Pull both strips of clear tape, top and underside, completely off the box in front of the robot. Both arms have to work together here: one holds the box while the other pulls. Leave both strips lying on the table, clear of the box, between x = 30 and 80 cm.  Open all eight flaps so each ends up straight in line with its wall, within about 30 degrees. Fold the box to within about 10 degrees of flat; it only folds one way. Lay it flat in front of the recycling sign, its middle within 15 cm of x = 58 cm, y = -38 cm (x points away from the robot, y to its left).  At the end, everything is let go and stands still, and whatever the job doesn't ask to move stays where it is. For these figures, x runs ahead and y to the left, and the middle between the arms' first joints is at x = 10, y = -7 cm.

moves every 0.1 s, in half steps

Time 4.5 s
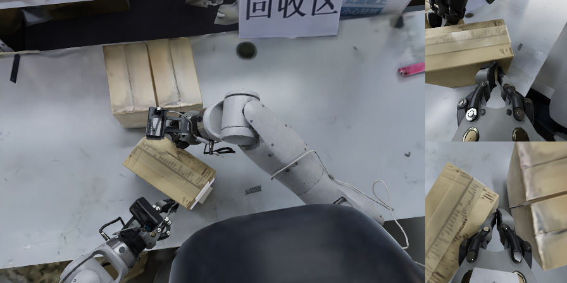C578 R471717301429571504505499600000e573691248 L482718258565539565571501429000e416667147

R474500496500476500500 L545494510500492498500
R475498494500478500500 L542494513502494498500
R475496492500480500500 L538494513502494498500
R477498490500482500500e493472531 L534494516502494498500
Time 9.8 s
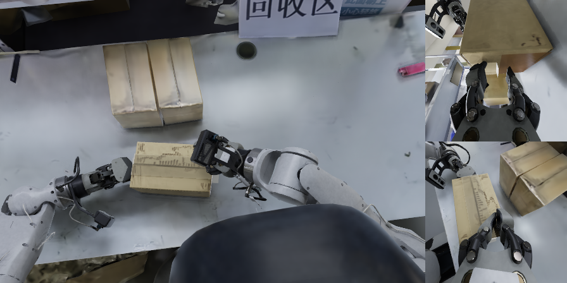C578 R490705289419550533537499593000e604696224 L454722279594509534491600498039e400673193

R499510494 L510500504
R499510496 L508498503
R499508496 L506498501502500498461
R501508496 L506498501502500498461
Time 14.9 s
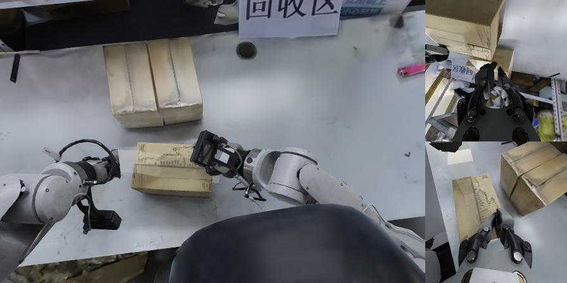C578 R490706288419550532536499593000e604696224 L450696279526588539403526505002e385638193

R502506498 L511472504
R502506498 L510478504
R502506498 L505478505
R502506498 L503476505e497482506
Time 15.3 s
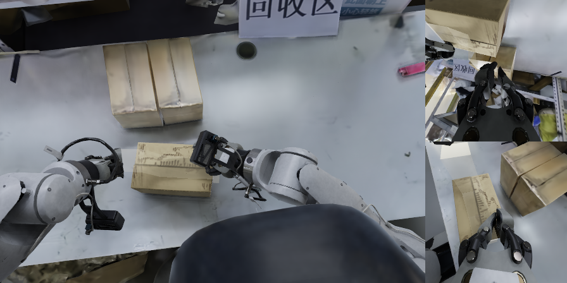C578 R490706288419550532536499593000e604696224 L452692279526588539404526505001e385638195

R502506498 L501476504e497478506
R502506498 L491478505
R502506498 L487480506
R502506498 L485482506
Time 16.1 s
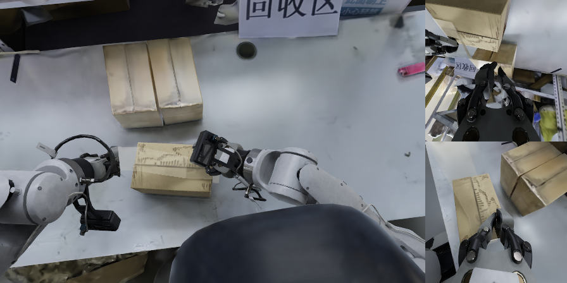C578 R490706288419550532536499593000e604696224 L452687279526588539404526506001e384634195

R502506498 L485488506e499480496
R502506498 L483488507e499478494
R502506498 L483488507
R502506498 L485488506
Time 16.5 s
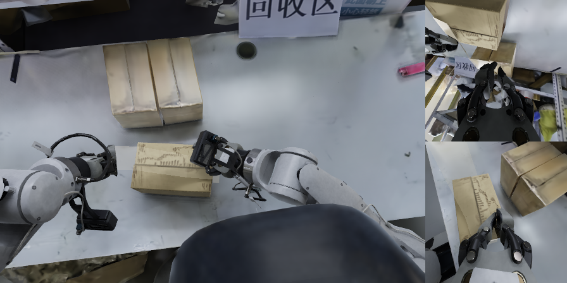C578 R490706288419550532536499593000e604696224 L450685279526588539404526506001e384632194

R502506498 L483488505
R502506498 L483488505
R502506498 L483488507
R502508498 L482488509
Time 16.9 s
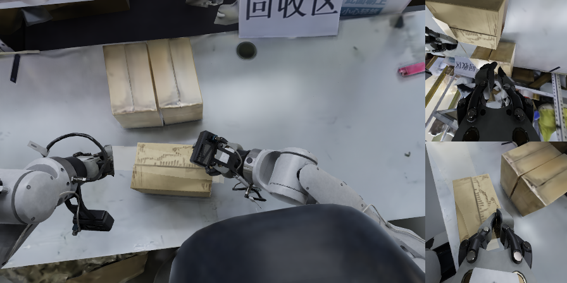C578 R490706288419550532536499593000e604696224 L449684279526589538404526506001e384631193

R502508500 L483486507
R502506498 L483486507
R502506498 L486490508
R502508498 L491494507
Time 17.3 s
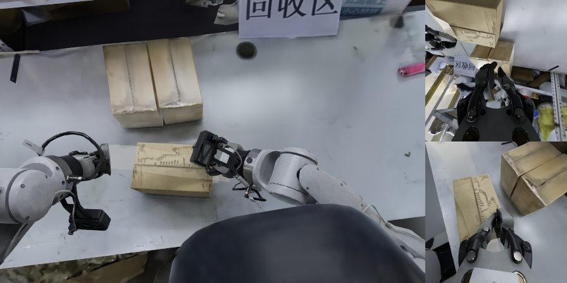C578 R490706288419550532536499593000e604696224 L448683279526588539404526506001e384630192

R502506498 L491494505
R502506498 L491494505
R502506498 L491494505
R502506498 L495496505
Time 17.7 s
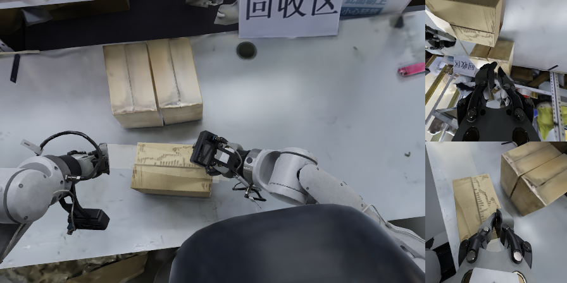C578 R490706288419550532536499593000e604696224 L447682280526588539403526505001e384629192

R502506498 L495498503
R502506498
R502506498
R502506498
R502506498
R502506498
R502506498
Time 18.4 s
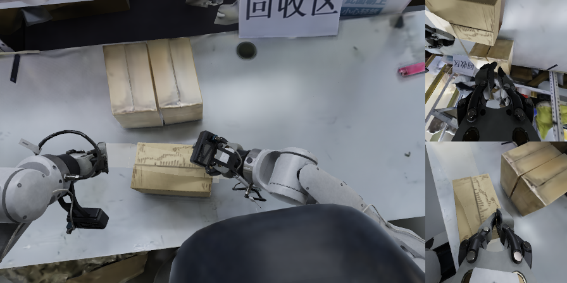C578 R490706288419550532536499593000e604696224 L447682280525588540403525505001e384629192

R502506498 L461478503
R502506498 L420458505
R502506498 L393458506
R502506498 L394468504
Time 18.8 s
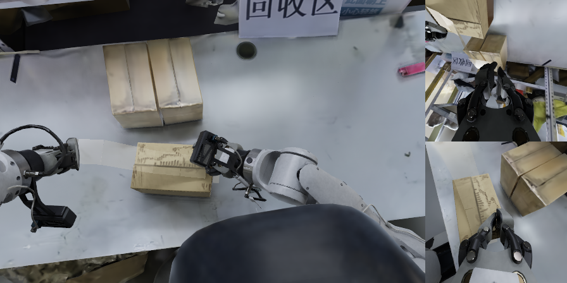C578 R490706288419550532536499593000e604696224 L432675281526588540404526506001e385622185

R502506498 L391502498486498502499
R502506498 L390530493475498502499
R502506498 L394556492472498499499
R502506498 L396570490469498501499
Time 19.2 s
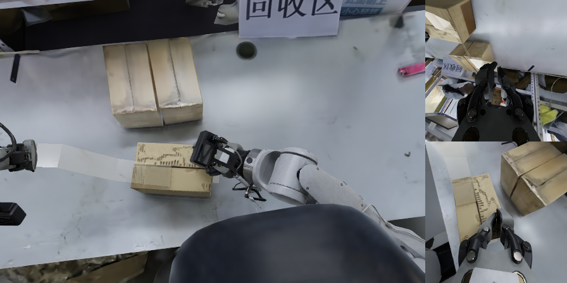C578 R490706288419550532536499593000e604696224 L409681279524594525403525502001e385623186

R506490499500500500500 L398580489469498501499
R511472498 L404578490470498499499
R543476497504504511500 L416582492478498500499
R569480498510506522500 L430584496488498498499
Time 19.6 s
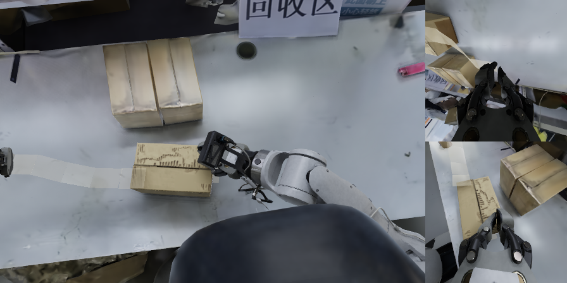C578 R495702287417544533537500593000e609695221 L389697278523597509403524497001e384634195

R589508491510506522500 L441590492494498499499
R587512489510506522500 L449594491
R569538489506504511500 L455596488
R548558492501502504500e522484453 L455596488
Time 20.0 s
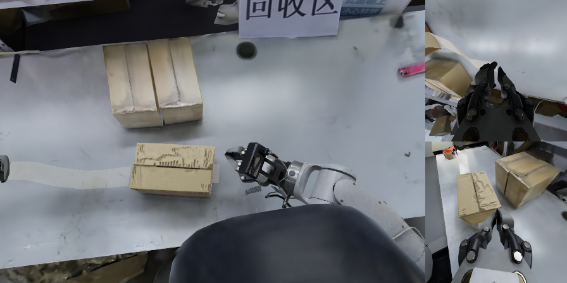C578 R509707285413532538539499592000e622688208 L378715277523597508403524496001e385639199

R527574495e500500465 L455596488
R516582499 L455594490
R506548499 L455594492
R500512500 L455594492
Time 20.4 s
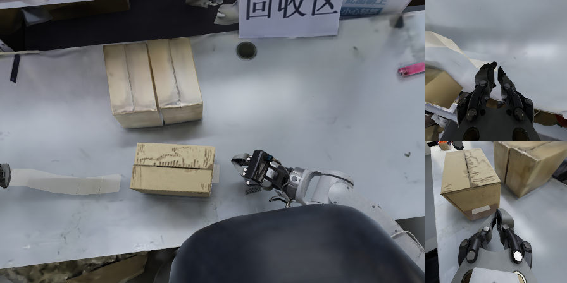C578 R513720284413533538540500592000e622688203 L368734275524597508403524496001e387644206

R498490502 L475556494496500499540
R498490502 L492516497496500499540
R497490504 L502500502500500500534
R497490504 L504502501500500500515
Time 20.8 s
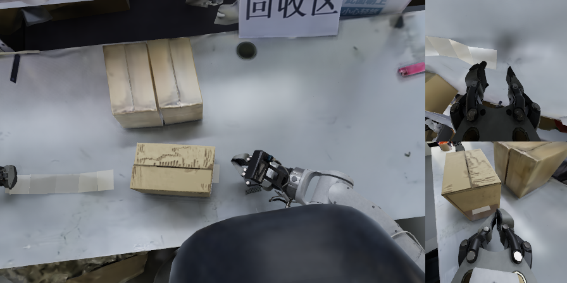C578 R513720284413532538540500592000e622688203 L366739275524597507403524496041e389647210

R497492504 L504502499500502500505
R500494502 L502502498
R500496502
hold
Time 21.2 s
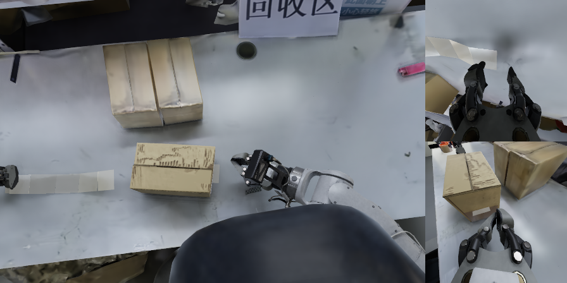C578 R512719284413531538540500592000e622688203 L366739275524597507403524496044e389646209

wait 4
L502452500
L502404500
L511396506495488493500
L529416509489478484500
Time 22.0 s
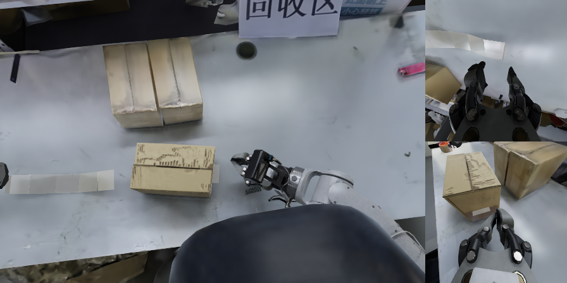C578 R512719285413531538540500592000e622688203 L368723274527596503404527489044e387641207

L556448516479462470491
L570468518470448460491e512480561
L578480517467446456487e515454576
L574478509459440456492e521438579
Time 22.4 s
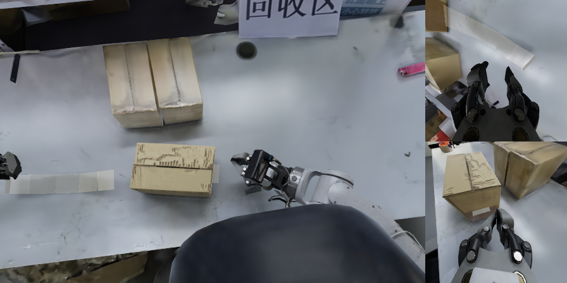C578 R512719285413531538540500592000e622688203 L383718277551586499422545458032e389638215

L576474509453432453489e527434582
L579468511448424450493e526438571
L581464514446416450489e519452546
L545470510459436467492e512466526
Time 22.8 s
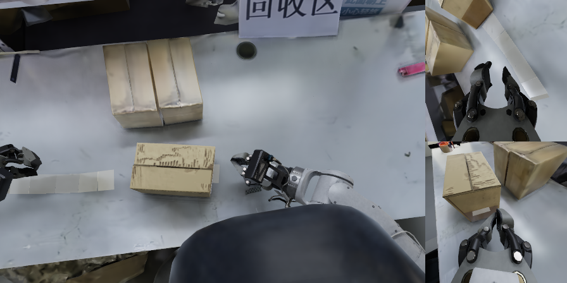C578 R512719285413531538540500592000e622688203 L398714280573568504459548422020e392631224

L514486500476466486495e506480513
L499498496494494499500
hold
hold
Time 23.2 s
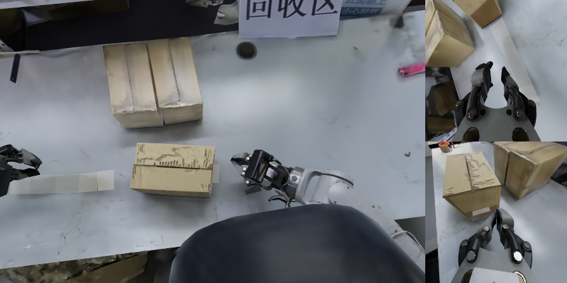C578 R512719285413531538540500592000e622688203 L398713280575566506467544416017e392629225

hold
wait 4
L530492505485478483483
L557486510472458465483
L566488507468452460492
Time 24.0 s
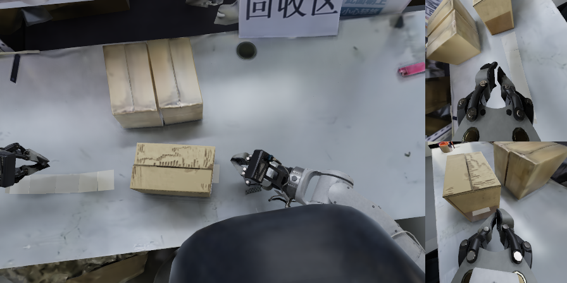C578 R512719285413531538540500592000e622688203 L406710282583555514492535407000e391630223

L566490505466450460500
L568488508467452458500
L570490508469452458500
L572502508475462469500e484510451
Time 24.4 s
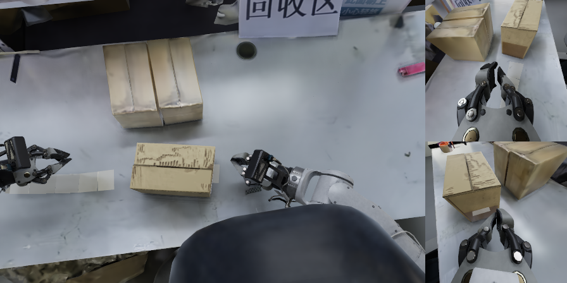C578 R512719285413531538540500592000e622688203 L420709285587536534533509406000e388630215

L576510507482474477500e490514464
L581518514492488486500
L583532512
L587540515
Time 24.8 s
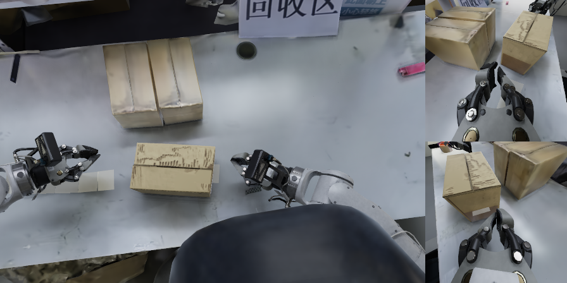C578 R512719285413531538540500592000e622688203 L436714289586531540541502409000e388633214

L589542513
L554526505
L519508497e500510498
Le497506491
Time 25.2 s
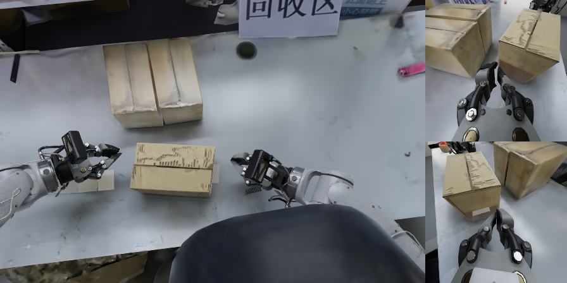C578 R512719285413531538540500592000e622688203 L445718290587531539540501409000e389636218

L496502499
hold
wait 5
R492500501 L508500499
R482500501 L516500499
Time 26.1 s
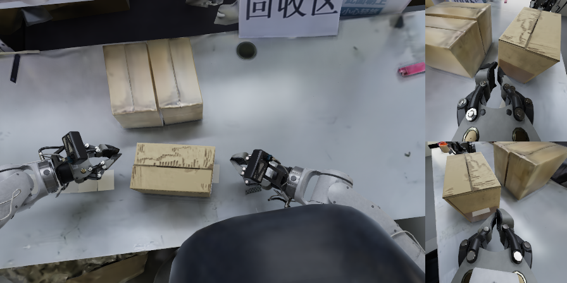C578 R511719285413531538540500592000e621689204 L446719290587531539541501409000e389636218

R477500502 L519498497
R479500503 L516498499
R483502503 L514498498502498500500
R484502501 L514498500
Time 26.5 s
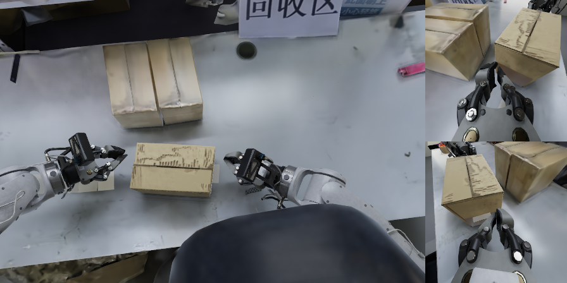C578 R508719285413531538540500592000e618691205 L449719289586532539541502409000e389636217

R486502500 L513498498
R488500500500498500500 L512498500
R490502500 L510498500
R490502500 L510498502
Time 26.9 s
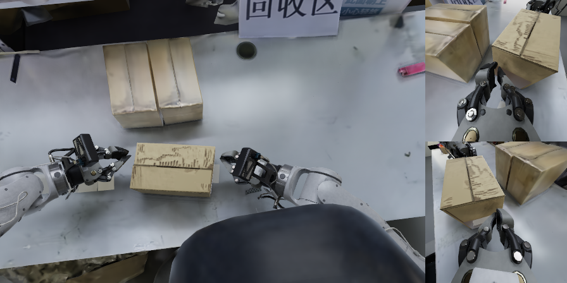C578 R505718286413531538540499592000e617692206 L451719289586531539541502409000e389636217

R488502498 L510498502
R488502498 L510498502
R490502498 L512498500
R490502500 L512498500
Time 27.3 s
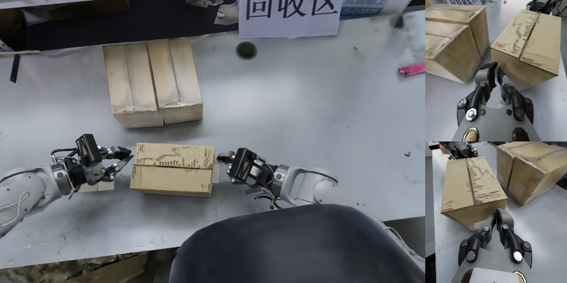C578 R503718286413531537539499592000e615693206 L453719289586532540541502409000e389636217

R490504500 L512498502
R494502499 L508498501
R494502499 L510498502
R490502500 L510498502
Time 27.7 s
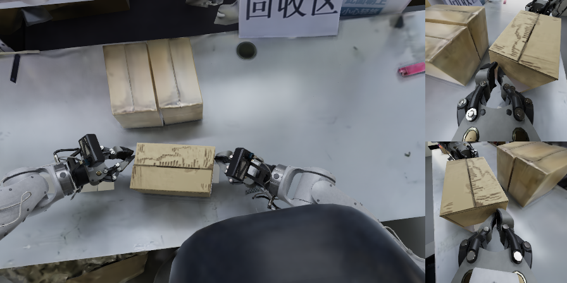C578 R502719286413531538539499592000e614694207 L454719289586531540541502409000e389636218

R488502500 L512498500
R490502498 L510498500
R494502497 L508498501
R495502495 L508496499
